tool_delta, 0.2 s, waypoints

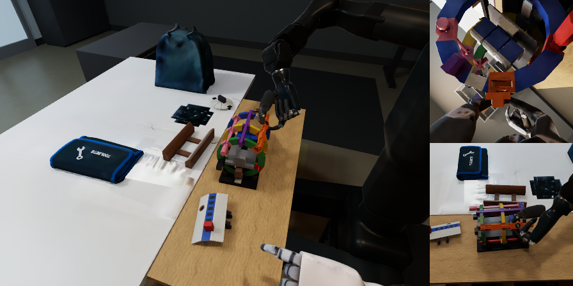R 146 425 597, -60 34 -72, 68 70 -23, 17, tips 9 94 176, 9 132 187, -6 89 119, -24 94 123, -44 99 121. L 100 424 221, -60 50 63, -71 -69 -14, 36, tips -14 98 176, -12 156 180, 3 103 116, 23 104 115, 41 111 118. Camera 570, 0 63 77, 100 0 0

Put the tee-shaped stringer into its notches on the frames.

R505502502499500500483t500500500i500500500r500500500 L500500500500500500503t500501500i500499500
